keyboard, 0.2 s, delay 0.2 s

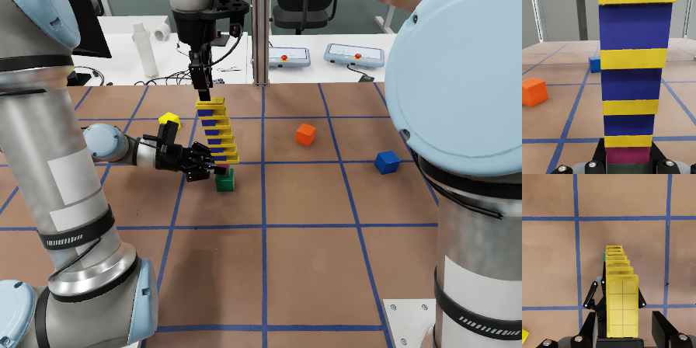R -122 353 594, 0 100 0, 2 0 -100, 50. L -109 588 597, 96 26 2, 2 1 -100, 32. Camera 668, 0 72 69, 100 1 0

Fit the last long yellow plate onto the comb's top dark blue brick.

R> d9 r13 z38 L> z15
